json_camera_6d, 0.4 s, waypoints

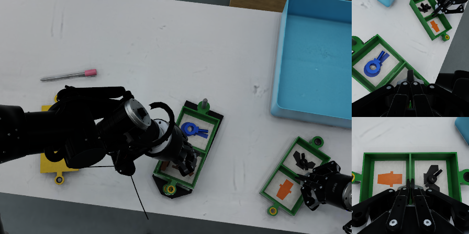R 314 156 990, -40 -6 91, 59 -78 21, 4. L 41 82 878, 50 27 82, 34 81 -47, 0. Camera 1019, 0 -25 -97
{"right": {"position": [0.314, 0.156, 0.990], "rotation": [-0.697, -0.625, -0.352, 0.593, -0.778, 0.208], "gripper": 0.004}, "left": {"position": [0.041, 0.082, 0.878], "rotation": [0.797, -0.515, -0.316, 0.339, 0.814, -0.472], "gripper": 0.000}}

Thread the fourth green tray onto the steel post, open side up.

{"right": {"position": [0.304, 0.143, 0.942], "rotation": [-0.695, -0.626, -0.354, 0.592, -0.778, 0.211], "gripper": 0.000}, "left": {"position": [0.011, 0.066, 0.893], "rotation": [0.869, -0.356, -0.345, 0.228, 0.905, -0.360], "gripper": 0.015}}
